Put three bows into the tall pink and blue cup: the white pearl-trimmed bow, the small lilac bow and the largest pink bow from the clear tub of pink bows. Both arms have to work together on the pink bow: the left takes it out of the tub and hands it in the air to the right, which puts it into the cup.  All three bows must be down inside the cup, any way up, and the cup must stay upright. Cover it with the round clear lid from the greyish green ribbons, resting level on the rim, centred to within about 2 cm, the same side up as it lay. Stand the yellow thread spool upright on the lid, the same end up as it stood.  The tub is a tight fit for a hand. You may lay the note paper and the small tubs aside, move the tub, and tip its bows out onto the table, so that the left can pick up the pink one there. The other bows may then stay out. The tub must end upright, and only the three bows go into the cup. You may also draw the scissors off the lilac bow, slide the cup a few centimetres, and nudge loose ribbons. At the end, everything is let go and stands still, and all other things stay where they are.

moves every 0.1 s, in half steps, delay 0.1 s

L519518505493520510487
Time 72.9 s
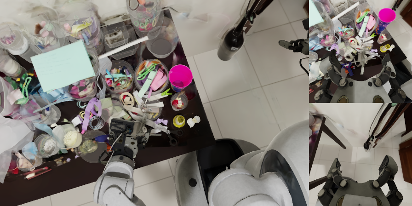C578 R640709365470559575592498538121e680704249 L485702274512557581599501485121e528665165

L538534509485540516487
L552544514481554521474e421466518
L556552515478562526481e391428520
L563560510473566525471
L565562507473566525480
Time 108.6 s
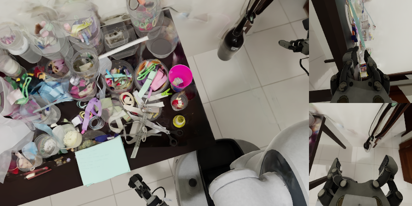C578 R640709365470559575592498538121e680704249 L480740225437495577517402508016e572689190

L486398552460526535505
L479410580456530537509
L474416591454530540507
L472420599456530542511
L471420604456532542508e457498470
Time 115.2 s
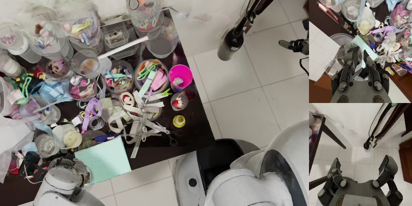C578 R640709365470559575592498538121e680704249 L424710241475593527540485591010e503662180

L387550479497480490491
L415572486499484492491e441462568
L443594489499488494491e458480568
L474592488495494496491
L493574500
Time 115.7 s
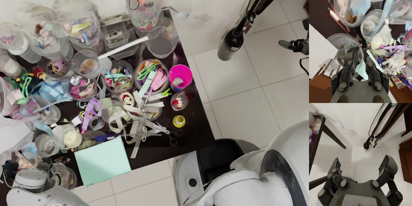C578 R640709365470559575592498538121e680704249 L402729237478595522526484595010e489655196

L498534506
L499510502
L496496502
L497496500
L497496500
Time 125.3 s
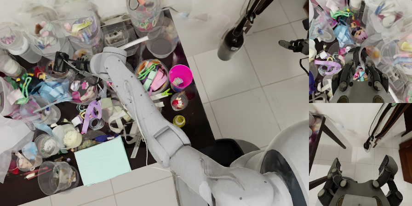C578 R640709365470559575592498538121e680704249 L423711333426563523514481597005e515683253

hold
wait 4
L514476478
L530454455500498500496
L553458424502494501496
L575478409502490501496e557556435
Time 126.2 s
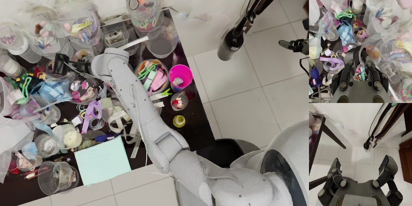C578 R640709365470559575592498538121e680704249 L429704324426563522512480597005e518687246

L588492398499490502496e581560436
L593496398501488498496
L583492395500488500496
L577492396500490500496e596532447
L553494394501488498496e604526463
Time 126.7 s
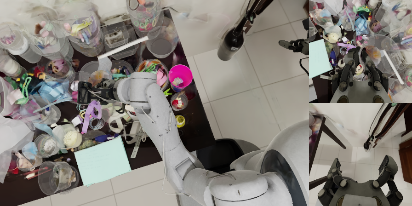C578 R640709365470559575592498538121e680704249 L448701301423562514503481598005e531697231

L535498396502486497496
L499494393500486500496
L477496395500488500496e546504480
L446496393500486500496e532502501
L429498395504484498496
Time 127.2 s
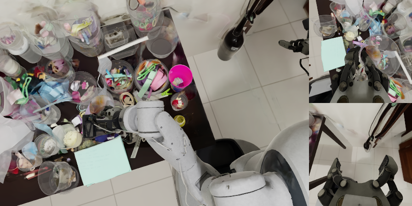C578 R640709365470559575592498538121e680704249 L450700275422563507493481598005e546700223

L410492394502484501496
L403492393499484502496e461496508
L403494393497484500496e456494514
L405496397503484500496
L402492395502486501496
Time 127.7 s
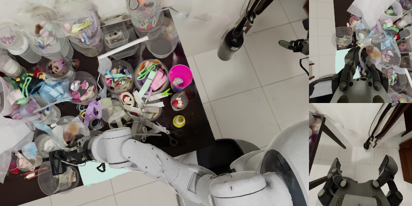C578 R640709365470559575592498538121e680704249 L428699249422563498481480596005e539699223

L403494393500486500496
L402492395500486500496
L403492396500484500496
L403492396500484500496
L404494399500486500496
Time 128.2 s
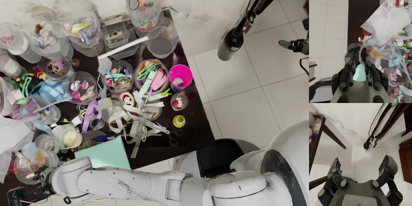C578 R640709365470559575592498538121e680704249 L403698223423563488470480593005e521694219

L405494397500486500496e425452463
L407496398500486500496e426444456
L420520411498488499496
L435546430500492500496
L459592461
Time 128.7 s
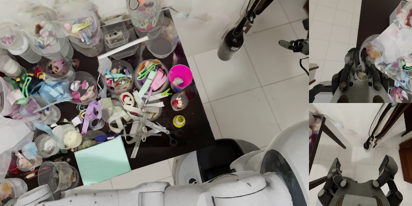C578 R640709365470559575592498538121e680704249 L380699200424562480460481590005e504683213

L475620483e491490488
L485640496e491488488
L489634489
L494600495
L497568500
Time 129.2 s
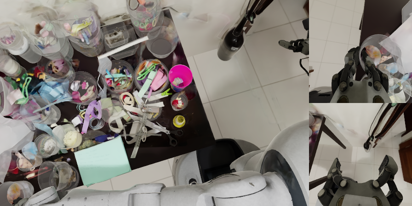C578 R640709365470559575592498538121e680704249 L374729195424562479459480589005e500679212

L494538501e480476493
L497528500e484480488
L500512493497500498521
L501502496498500499521
L500498497498500499515
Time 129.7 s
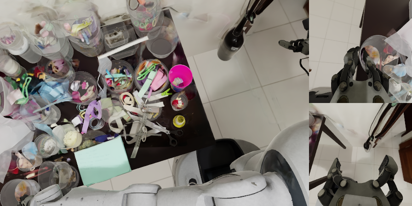C578 R640709365470559575592498538121e680704249 L373737196425563480459480589015e497675212

hold
hold
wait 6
L513474500
L527446501
L533430503499502504500
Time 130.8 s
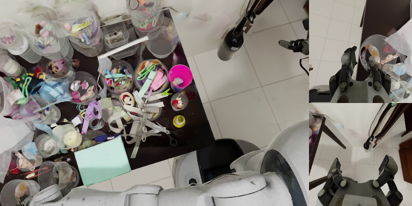C578 R640709365470559575592498538121e680704249 L375734196426564479458481589024e500678210

L536432505499506504500
L560438523496524505500e575532429
L582438540494538508500e595528409
L601442549488548509500
L607440554490552510500
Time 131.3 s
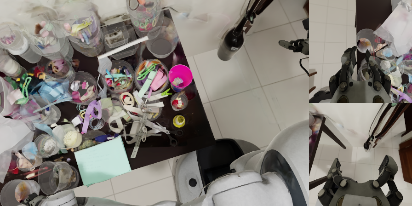C578 R640709365470559575592498538121e680704249 L391718203421561494478481596024e518686195

L605446560491552508500
L603454563491552508500e582480429
L594472582491556508500e566474437
L585492593488558509500
L581504605491558508500
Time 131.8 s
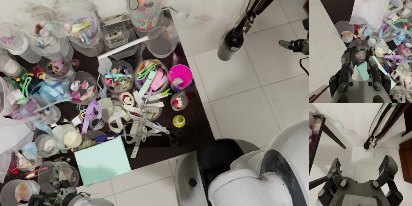C578 R640709365470559575592498538121e680704249 L416707222422555530528489595024e538684179

L579508611492558507500
L579510614492558507500
L578508612493558510500
L577506614493558510500
L577508614491558508500e460478487
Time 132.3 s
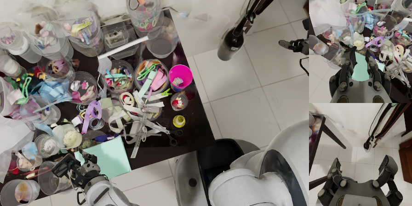C578 R640709365470559575592498538121e680704249 L436709251443553563574499568024e540680174

L575506613491560508500e446480494
L575510613491560508500
L553516608494554508500
L537518606494552508500
L504530604492548507500
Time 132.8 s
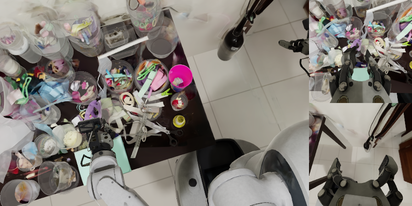C578 R640709365470559575592498538121e680704249 L453713280477556580597509521024e525676177

L481538604495546506500
L449548600495542506500
L430554595494538505500e372448624
L435542576496526505500e398444613
L447534550494520505500
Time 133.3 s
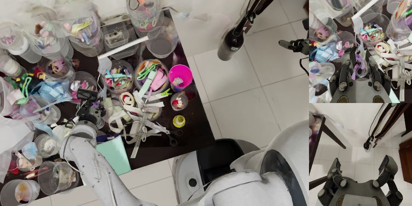C578 R640709365470559575592498538121e680704249 L445724304506559581597515483024e498671198

L477520527497510500500
L489498514
L499496504
L500498503
L502496504
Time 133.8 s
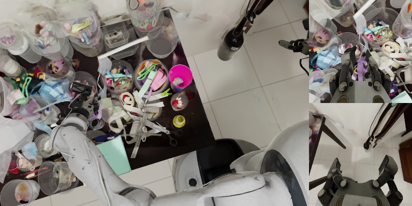C578 R640709365470559575592498538121e680704249 L440728309510561579596515476024e491667210

L503496502
L502498501
hold
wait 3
L501520511
L500540523
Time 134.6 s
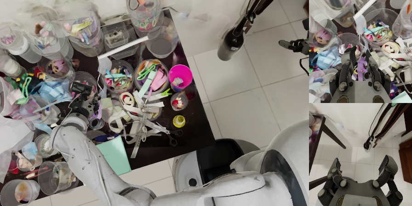C578 R640709365470559575592498538121e680704249 L440728309510560579596515476024e491667211

L501546526
L499538524e492496540
L498534519e492492537
L497536513
L497520510499500502476
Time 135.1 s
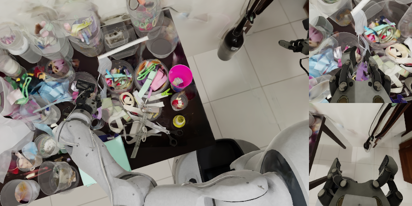C578 R640709365470559575592498538121e680704249 L440738315510560579596515476024e491669220

L499506504500500500476
L497500500500500500488
L498500499500500500494
L500498500500500500494
L500498500500500500494
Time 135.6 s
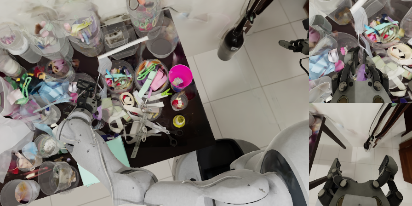C578 R640709365470559575592498538121e680704249 L440740316510560579596515476007e491669222

hold
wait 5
L504478501
L510454500
L513442500
L515446497
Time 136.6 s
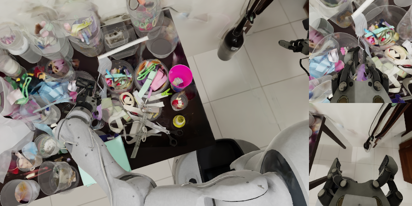C578 R640709365470559575592498538121e680704249 L441733316510560579596515476007e490667217

L523450487498498496494e481454445
L529452479496496495494e479442439
L558462444490492487494
L584458423490486477494
L603466408483484472494
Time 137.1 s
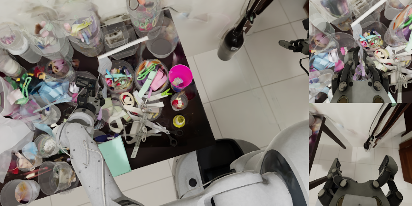C578 R640709365470559575592498538121e680704249 L450719310510561579598506483007e489657200

L613468405483482469494
L602478419486484472494
L585486439491484476494
L586492447491482476494
L591498446491482473494
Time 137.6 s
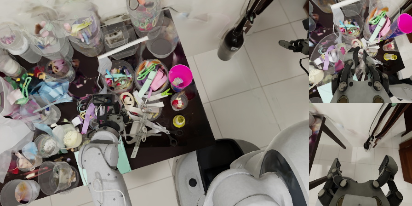C578 R640709365470559575592498538121e680704249 L475713291514567573598480499007e500651177

L596500447491482473494
L593502448488482473494
L588502451489484469494
L577504456490484467494
L550508468490488464494
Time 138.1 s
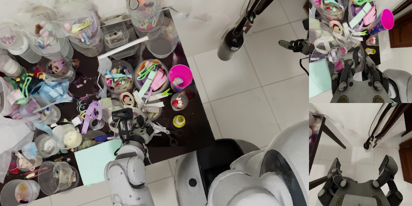C578 R640709365470559575592498538121e680704249 L498713279521569569588456517007e513651165

L531508476490492460494
L504512485490496454494
L492512491492498451494
L480512497492498451494
L480514497490500450494
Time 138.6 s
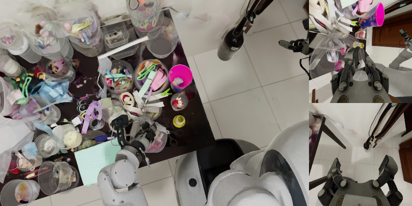C578 R640709365470559575592498538121e680704249 L503715274546560565562426526007e510651168

L477514497491500453494
L477514497492500454494
L476512499494500462494
L473512502493498472494
L472508504497498475494e464498548
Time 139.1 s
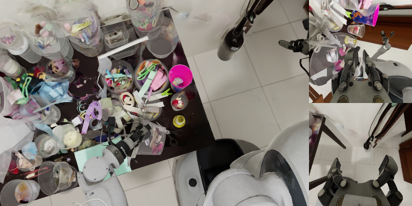C578 R640709365470559575592498538121e680704249 L498717273567542562528409531007e498654180

L472506504497500475494e463496552
L470510500493502477494
L470508503495500476494
L481504505498498486494
L494502505e493498512
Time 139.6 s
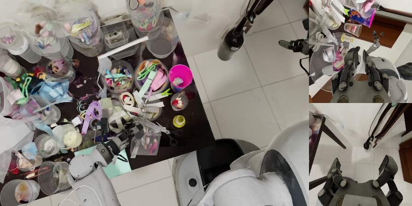C578 R640709365470559575592498538121e680704249 L492718274574528561508406534007e492656191

Le492490504
L501504498
hold
hold
hold
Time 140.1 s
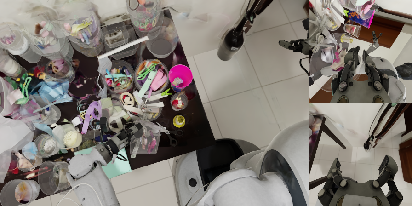C578 R640709365470559575592498538121e680704249 L491718274574527561507406534007e491655193

hold
L491502498498500493494
L482502501497500485494
L486500505499500489494
L489506494e479472524
L498504493
Le504504495
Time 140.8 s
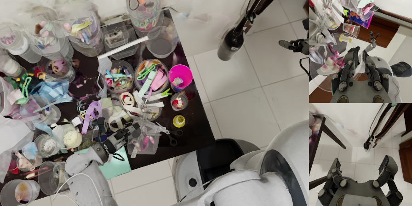C578 R640709365470559575592498538121e680704249 L489718274576523561500406535007e486651199

Le506508492
Le507510490
Le507510490
Le507510490
Le507510490
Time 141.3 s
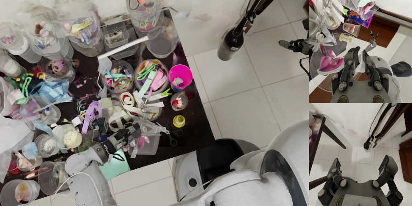C578 R640709365470559575592498538121e680704249 L489718274576523560501407536007e486650200

Le507510490
Le507512490
Le507512490
L517502491502500501494
L533502480502500504494
L542504472
L543504470498502503494
L543506473
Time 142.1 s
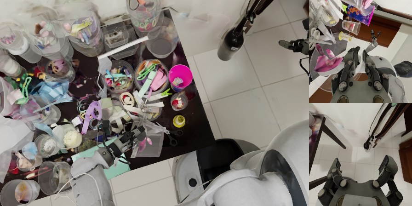C578 R640709365470559575592498538121e680704249 L495718271575524561503406533007e484644199

L545506471499502502494
L542510474498500499494
L540512478
L535512484498498493494
L533514487496498489494e518532461
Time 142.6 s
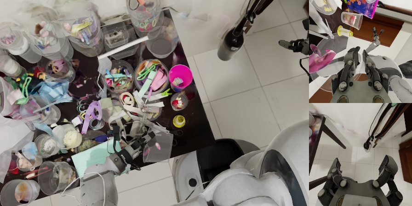C578 R640709365470559575592498538121e680704249 L504720266575525561504406533007e483636200

L525512494497498488494e524544455
L513502503501496488494
L507502508500496487494
L508504506499498484494
L507502508499498484494
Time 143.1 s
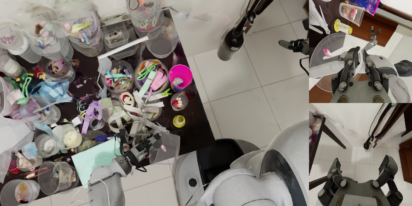C578 R640709365470559575592498538121e680704249 L509722265577518562493407536007e487644193

L507502508498496486494
L508494506500498490494
L509488504500500493494
L511480506
L515476504
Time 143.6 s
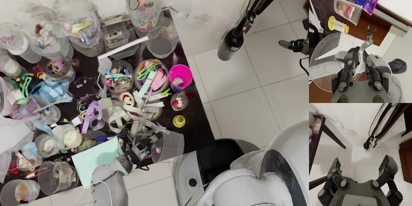C578 R640709365470559575592498538121e680704249 L511720266577510563483408536007e488646193

L513472503499500502494
L512468501
L509458502499502504494
L509450502498502506494
L514454498496502505494e525478438
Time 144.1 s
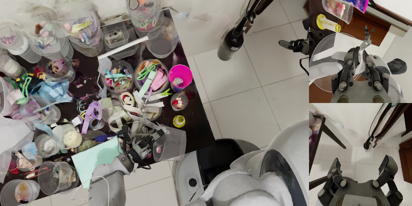C578 R640709365470559575592498538121e680704249 L513711268577512563486407535007e484635196

L507450498498500506494e546502404
L496464505504496505494
L495484506
L500500500
hold
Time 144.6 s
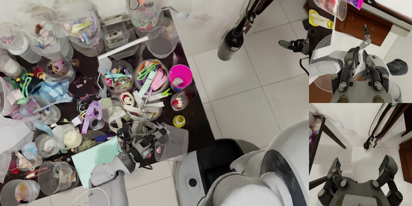C578 R640709365470559575592498538121e680704249 L514704268576515563489407535007e490633184

hold
L499490514501502521494
L495478529502504544494
L490460546508504559494e548500434
L491456548507504566494e551512436
L480456555513504568494
